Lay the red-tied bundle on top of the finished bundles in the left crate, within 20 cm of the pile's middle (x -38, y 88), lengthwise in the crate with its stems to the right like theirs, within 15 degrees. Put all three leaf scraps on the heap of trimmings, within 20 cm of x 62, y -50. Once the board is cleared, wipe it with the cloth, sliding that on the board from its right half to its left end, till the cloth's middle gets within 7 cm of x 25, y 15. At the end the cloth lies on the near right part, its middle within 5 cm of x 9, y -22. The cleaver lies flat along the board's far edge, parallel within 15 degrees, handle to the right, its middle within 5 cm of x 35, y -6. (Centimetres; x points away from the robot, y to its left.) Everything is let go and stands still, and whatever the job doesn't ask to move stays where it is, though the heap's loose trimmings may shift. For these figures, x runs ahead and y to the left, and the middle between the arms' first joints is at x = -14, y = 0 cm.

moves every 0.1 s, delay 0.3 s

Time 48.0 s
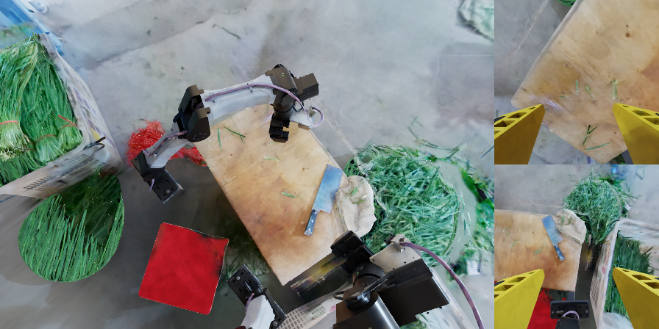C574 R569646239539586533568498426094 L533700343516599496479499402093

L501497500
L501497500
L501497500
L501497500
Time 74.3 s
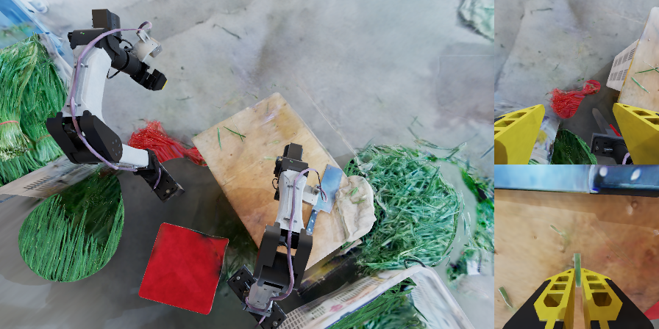C574 R537717284515598488469493405007 L422675376526591532579499439093

R501488503504500499494
R500492503
R500496502
hold
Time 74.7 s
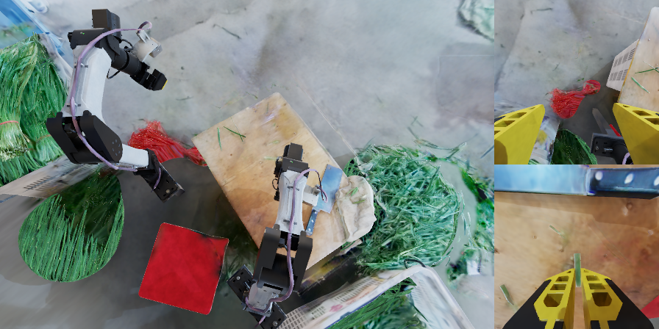C574 R537715284516598489469494405007 L422675376526591532579499439093

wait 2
R508490500501498499494
R515479499501496497494
R532468497501494494494
R546460494501491492494
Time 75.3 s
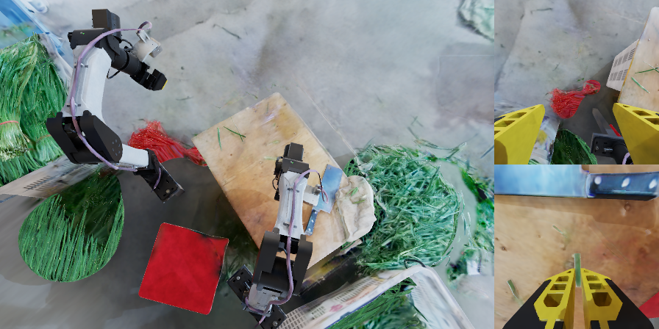C574 R537714284516598490469495405007 L422675376526591532579499439093

R552467490499491492494
R551477488498490492494
R544486489497489494494
R543492491497489494494
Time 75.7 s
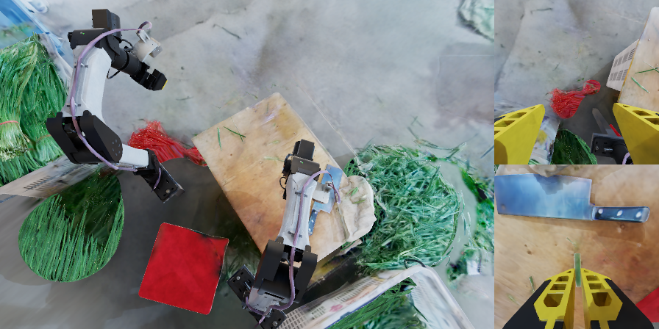C574 R546704285521598494473500404007 L422675376526591532579499439093

R546493495499490494494
R547495497500490494494
R549498499500490494494
R550501500500490493494
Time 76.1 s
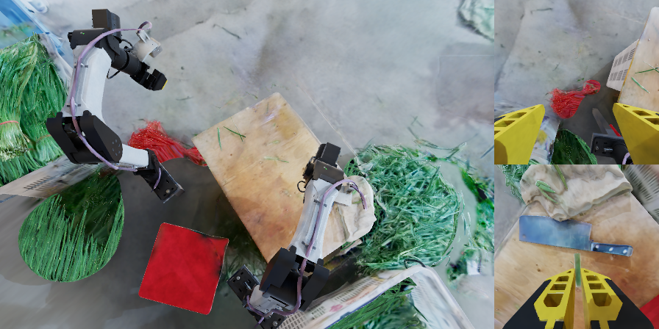C574 R560699281527596494479500402007 L422675376526591532579499439093

R550505501500490493494
R551509502500490494494
R552511502500490494494
R552510503500490494494
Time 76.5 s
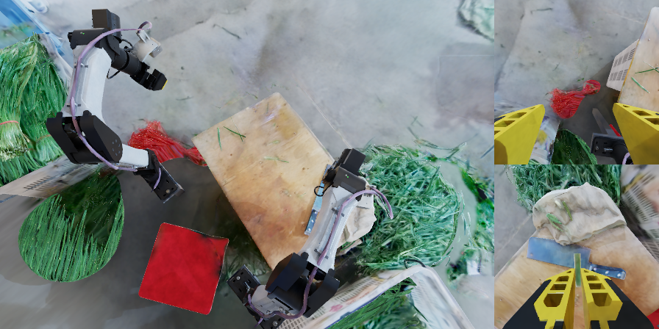C574 R574696278532595496485501401007 L422675376526591532579499439093

R552508503500490493494
R553508503500490493494
R552508503501490493494
R553509502501491494494
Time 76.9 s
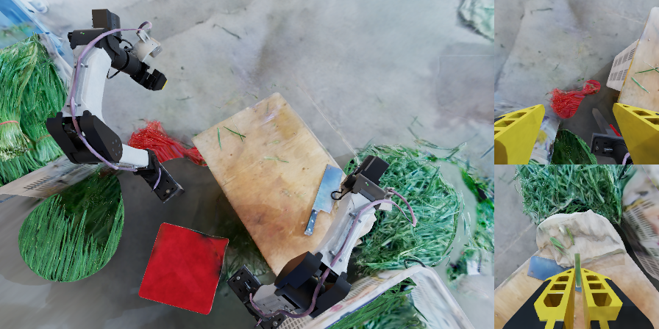C574 R588697276537593498491502400007 L422675376526591532579499439093

R554509503501491494494
R553509504502490494494
R552509505502490494494
R551510504502489494494
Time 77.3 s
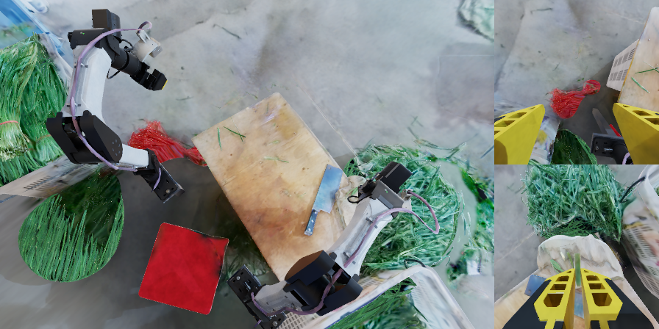C574 R602697274542591500497501400007 L422675376526591532579499439093

R552509505502489494494
R552510505503489494494
R553510504503490494494
R551510504503490495494
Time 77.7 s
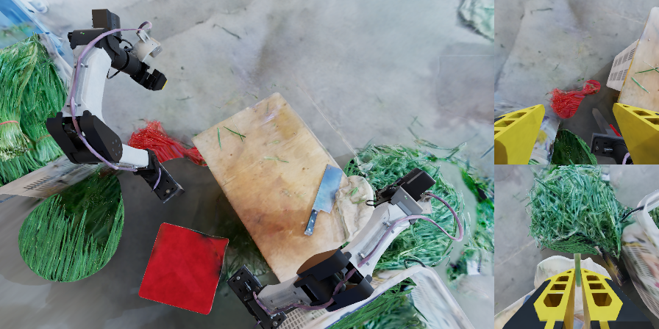C574 R617697273547588503503501400007 L422675376526591532579499439093

R552511504502490494494
R552513504502489494494
R550515503502489495494
R549520502502489495494
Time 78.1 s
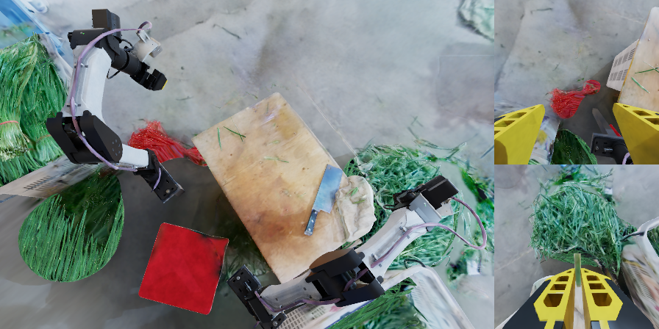C574 R631697271551586506509502400007 L422675376526591532579499439093

R548526500502489495494
R544530500501489495494
R541537501501488494494
R540541503502488493494
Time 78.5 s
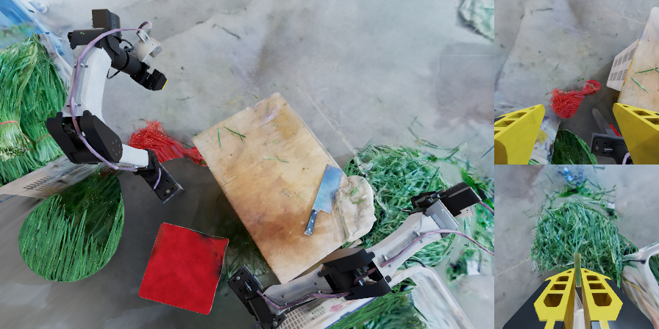C574 R646697271556582511516502401007 L422675376526591532579499439093

R538541505503488493494
R537543506504488491494
R534544506504489491494
R529543506504489491494
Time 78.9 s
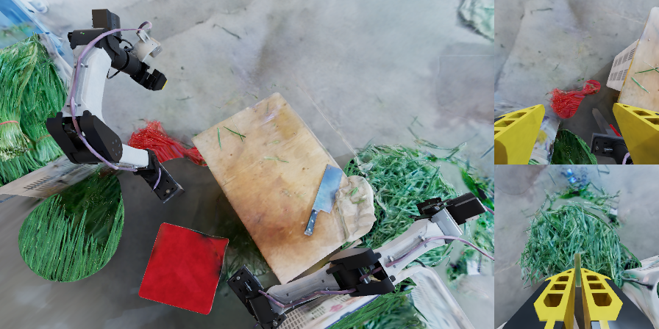C574 R656707269557581514523500403007 L422675376526591532579499439093

R523536507504491492494
R518536506503492493494
R516534506503493494494
R516534505503494494494
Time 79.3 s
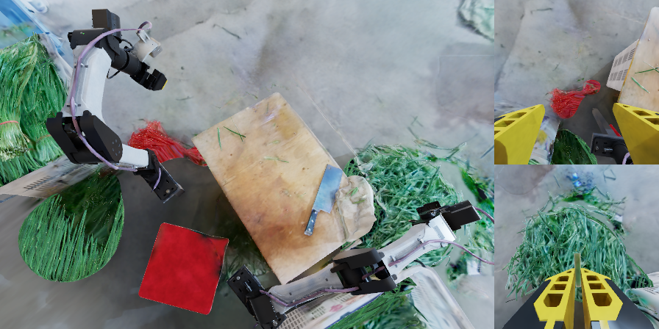C574 R663717268560578519530500405007 L422675376526591532579499439093

R514535503503494495494
R512533501503495496494
R511529501503495497494
R510527501503495497494
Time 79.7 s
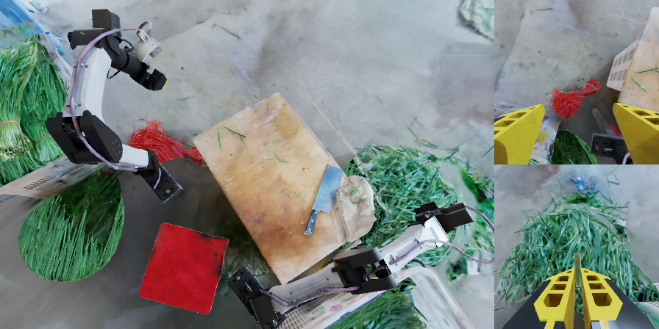C574 R666722270562575522534500406007 L422675376526591532579499439093

R510527502502495497494
R510525503503495496494
R510523503503496496494
R510518503503496496494
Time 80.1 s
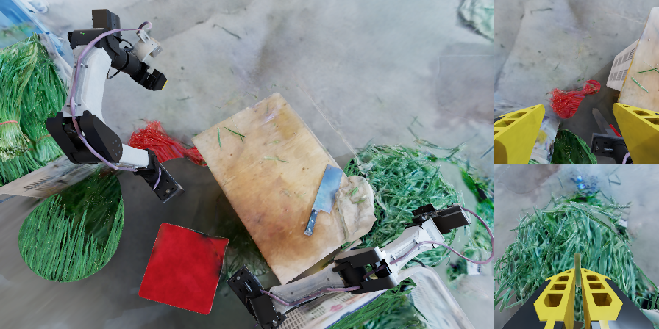C574 R667727269562575523536499407007 L422675376526591532579499439093

R509516502503497496494
R508516502503497497494
R508515501503497497494
R507515501503497497494
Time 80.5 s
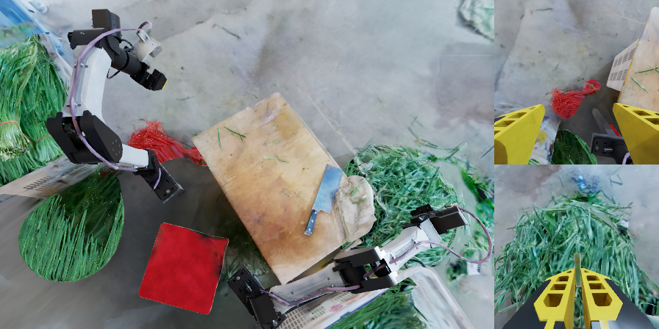C574 R668729269563574524537499407007 L422675376526591532579499439093

R507516501503497497494
R505515501502498498494
R502512501
R500507502
